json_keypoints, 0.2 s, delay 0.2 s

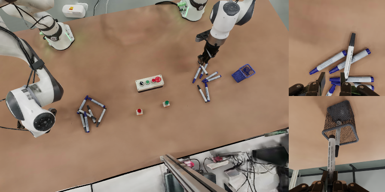R 563 -673 206, -35 -70 -62, 91 -42 -3, 13. L 475 389 115, 19 0 -98, -23 97 -5, 30. Camera 827 -93 951, -26 7 -96, 24 97 0
{"right": {"points": [605.0, -588.7, 280.7, 548.3, -666.2, 206.8, 578.3, -680.0, 205.6]}, "left": {"points": [451.4, 389.6, 232.5, 468.9, 413.2, 113.6, 480.4, 365.1, 116.0]}}

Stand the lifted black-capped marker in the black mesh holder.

{"right": {"points": [610.5, -616.8, 282.3, 559.5, -696.9, 208.2, 578.1, -705.4, 207.4]}, "left": {"points": [455.8, 406.6, 225.2, 476.1, 431.6, 107.0, 483.2, 382.4, 108.2]}}
